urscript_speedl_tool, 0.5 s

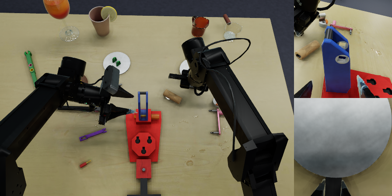R 155 733 390, 4 97 25, 99 1 -17, 16. L -50 647 283, 94 34 -7, 0 -21 -98, 52. Camera 746, 0 91 42, 100 0 0

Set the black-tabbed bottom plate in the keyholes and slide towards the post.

speedl(in_tool([-0.048, 0.042, -0.081, 0.02, -0.03, -0.19]), a=5) # right
rq_move(255) # right
speedl(in_tool([0.011, 0.000, -0.004, 0.01, -0.28, 0.00]), a=5) # left
rq_move(109) # left
